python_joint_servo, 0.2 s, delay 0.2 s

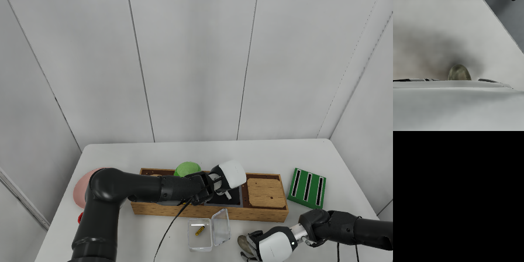R joints -55 -55 102 7 -96 5 -62, 331 -138 21, 33 33 -88, -70 72 1, 52, tips -62 116 175, -56 191 166, -41 122 106, -58 127 97, -85 124 93. L joints -83 18 -102 9 18 20 -8, 500 -77 99, 28 13 -95, 42 -91 1, 31, tips -5 127 186, -6 178 181, 5 124 115, 24 129 113, 45 130 116. Camera 13 36 834, 74 -1 -68, -2 -100 -1
right.servo_j([-0.960, -0.955, 1.779, 0.128, -1.683, 0.092, -1.076])
right.gripper.move(0.052)
right.move_thumb(-0.062, 0.116, 0.175)
right.move_index(-0.056, 0.191, 0.166)
right.move_middle(-0.041, 0.122, 0.106)
right.move_ring(-0.058, 0.127, 0.097)
right.move_little(-0.085, 0.124, 0.093)
left.servo_j([-1.443, 0.310, -1.773, 0.151, 0.312, 0.355, -0.148])
left.gripper.move(0.031)
left.move_thumb(-0.005, 0.127, 0.186)
left.move_index(-0.006, 0.178, 0.181)
left.move_middle(0.005, 0.124, 0.115)
left.move_ring(0.024, 0.129, 0.113)
left.move_little(0.045, 0.130, 0.116)

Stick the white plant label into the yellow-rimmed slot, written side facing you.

right.servo_j([-0.979, -0.973, 1.777, 0.100, -1.675, 0.075, -1.069])
right.gripper.move(0.059)
left.servo_j([-1.391, 0.306, -1.747, 0.182, 0.349, 0.334, -0.160])
left.gripper.move(0.027)
left.move_thumb(-0.005, 0.128, 0.186)
left.move_index(-0.006, 0.178, 0.180)
